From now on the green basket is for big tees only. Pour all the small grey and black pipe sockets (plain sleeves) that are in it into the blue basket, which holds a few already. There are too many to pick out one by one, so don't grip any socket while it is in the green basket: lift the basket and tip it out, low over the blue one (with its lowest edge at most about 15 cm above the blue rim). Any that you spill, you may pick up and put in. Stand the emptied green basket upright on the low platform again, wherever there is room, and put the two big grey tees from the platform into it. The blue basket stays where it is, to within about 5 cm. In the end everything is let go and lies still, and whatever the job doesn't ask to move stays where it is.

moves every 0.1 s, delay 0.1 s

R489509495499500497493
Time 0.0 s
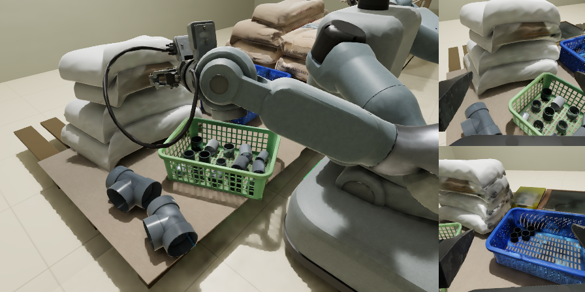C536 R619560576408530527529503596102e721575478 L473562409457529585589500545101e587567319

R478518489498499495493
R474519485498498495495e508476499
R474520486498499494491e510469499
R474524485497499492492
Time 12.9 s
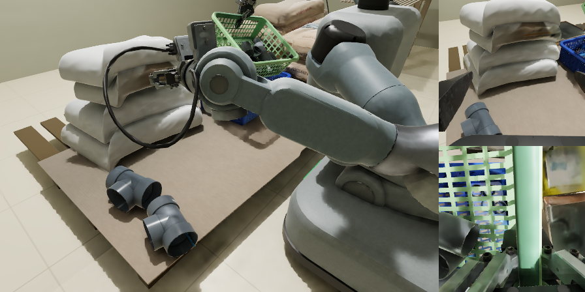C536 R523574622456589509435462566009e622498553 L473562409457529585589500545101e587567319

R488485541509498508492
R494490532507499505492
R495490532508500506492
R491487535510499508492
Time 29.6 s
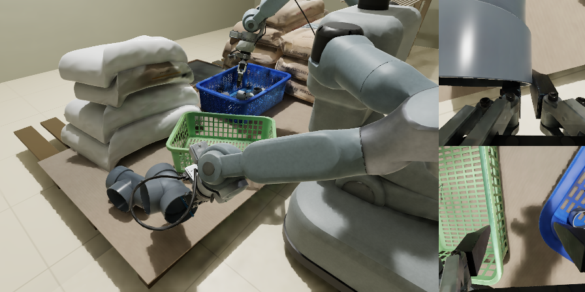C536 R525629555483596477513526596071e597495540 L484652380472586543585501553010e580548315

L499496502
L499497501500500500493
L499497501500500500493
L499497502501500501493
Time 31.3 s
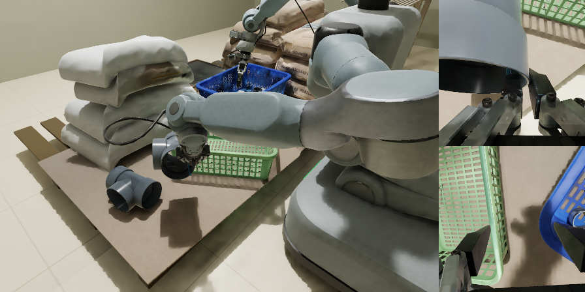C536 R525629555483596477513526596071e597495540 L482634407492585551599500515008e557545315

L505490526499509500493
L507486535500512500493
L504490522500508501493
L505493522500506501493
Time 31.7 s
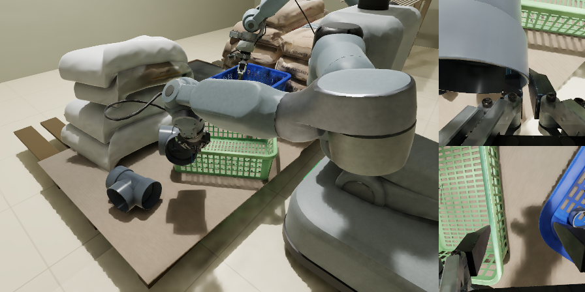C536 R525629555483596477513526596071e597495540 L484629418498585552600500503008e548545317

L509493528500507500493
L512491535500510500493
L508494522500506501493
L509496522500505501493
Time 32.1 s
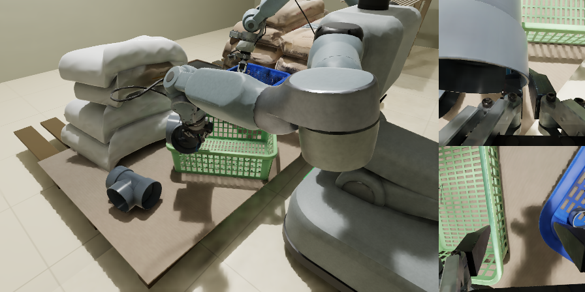C536 R525629555483596477513526596071e597495540 L488627428504586551600500493008e539546320

L513497528500506500493
L518496535501508500493
L511498522500505500493
L513500520500504500493
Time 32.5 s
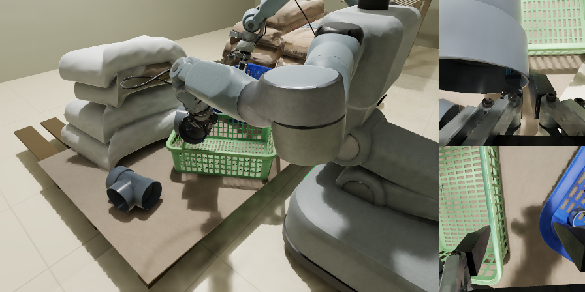C536 R525629555483596477513526596071e597495540 L493626439507586551599501485008e531546323

L516500526500504500493
L521500532500506500493
L514501521500505500493
L514501519500504500493
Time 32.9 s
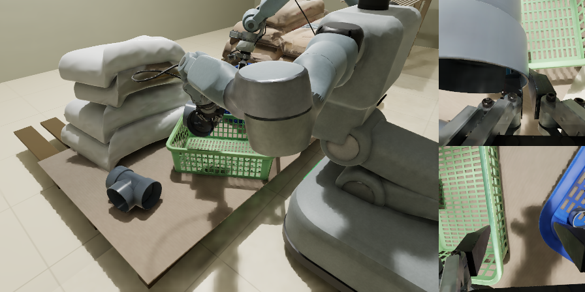C536 R525629555483596477513526596071e597495540 L499625450510586551598501479008e522546328

L516502525500504500493
L522502531500505500493
L514502520499503500493
L514502519500504500493
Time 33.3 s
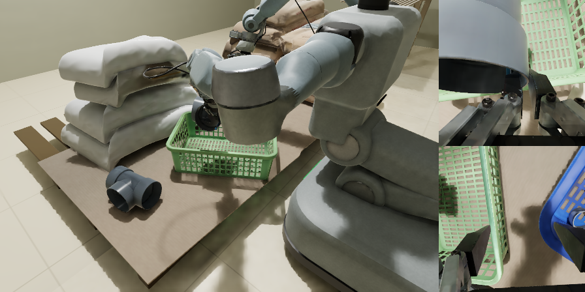C536 R525629555483596477513526596071e597495540 L505626460513586550596501474008e513546335

L516502526500504500493
L521503530500505500493
L514502519499503500493
L514507516499502500493
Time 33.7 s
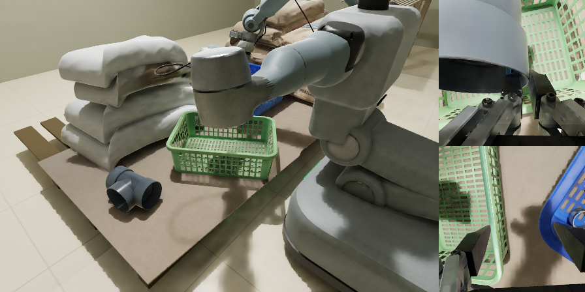C536 R525629555483596477513526596071e597495540 L512627470516585550595500468008e504544344

L516512521
L523514524500503500493
L517510514
L515516509499500500493
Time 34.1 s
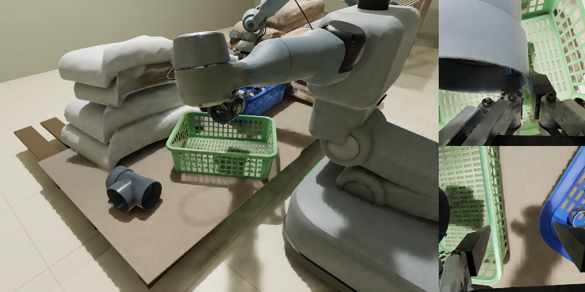C536 R525629555483596477513526596071e597495540 L518631478517585549594501466008e496541355

L517524511500497500493
L525528511500498499493e484495532
L518519505e488490525
L512521499499498501493
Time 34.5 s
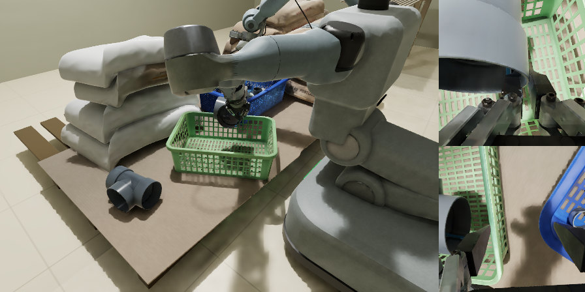C536 R525629555483596477513526596071e597495540 L525639483516585550595500470008e490541364

L511528500500495501493
L520536497499495499493
L515524497499497499493e492502521
L514524496499497499493e493501522
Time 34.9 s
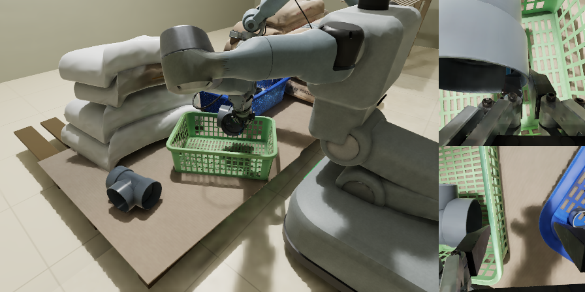C536 R525629555483596477513526596071e597495540 L530649484511585551597501476008e487544372

L511529498500495500493
L516536494498494499493
L511524495498496499493
L509524497500498500493e495507522
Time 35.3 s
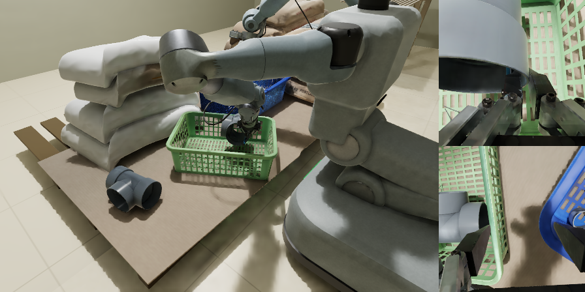C536 R525629555483596477513526596071e597495540 L535660483508586551599501483008e484547381

L506530499501497501493e495508528
L507531493498498500493
L503526494
L500522498
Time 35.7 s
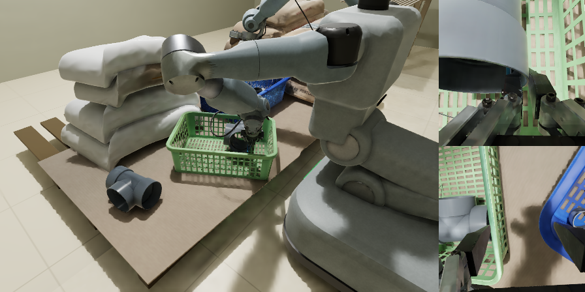C536 R525629555483596477513526596071e597495540 L538670482507586551599500486008e483551390

L499520498500499500493e498500523
L499515498e497495525
L497515495
L497514495
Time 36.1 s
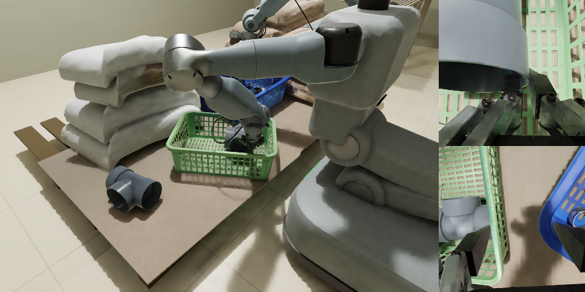C536 R525629555483596477513526596071e597495540 L539676483507585552599500487008e482552397

L497513496e499498516
L497512495e499496519
L496512493
L496512492
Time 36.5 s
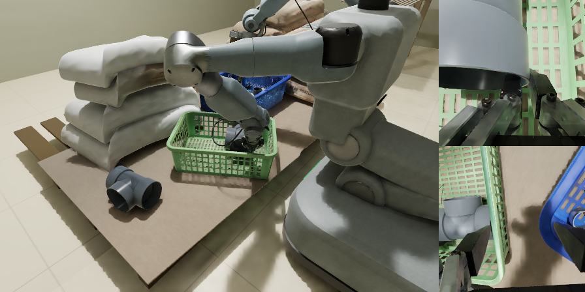C536 R525629555483596477513526596071e597495540 L539678483507584553599500487009e482551402

L497513493
L497513493e500498517
L497510493498500501525e500496516
L496508492498500502525
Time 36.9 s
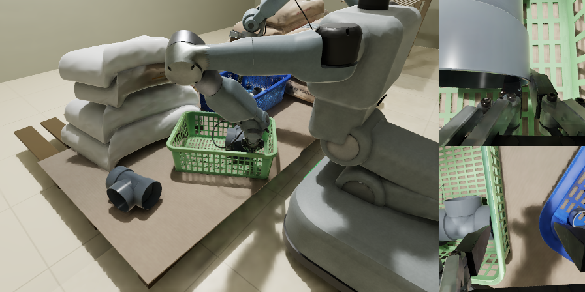C536 R525629555483596477513526596071e597495540 L539681483507585553599500488011e482551405

L497504495499500501520
L500502498499501500506
L500502498
L499502499
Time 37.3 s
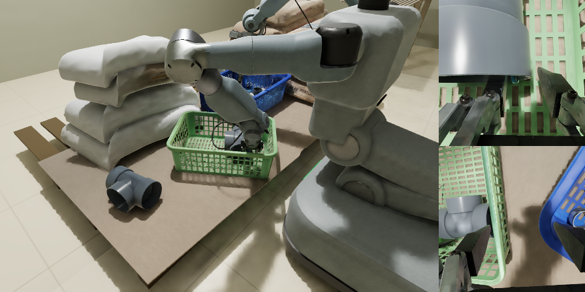C536 R525629555483596477513526596071e597495540 L538682482506585552599501487032e482551406

L499502498
hold
hold
hold
